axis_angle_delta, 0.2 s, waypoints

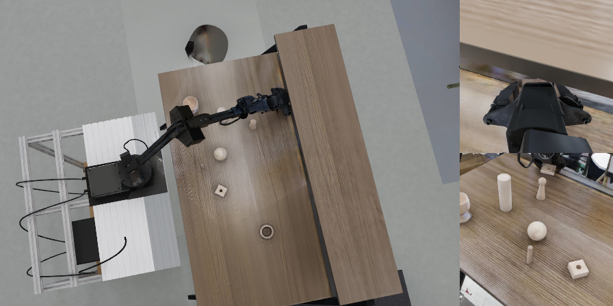R 509 128 20, 63 18 -75, 27 -96 0, 51. Camera 249 -237 1323, 3 18 -98, 98 -22 -1

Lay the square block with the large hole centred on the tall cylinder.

position: 0.0 0.0 0.0; rotation: -0.08 -0.98 0.21 0.1; gripper: 1.1
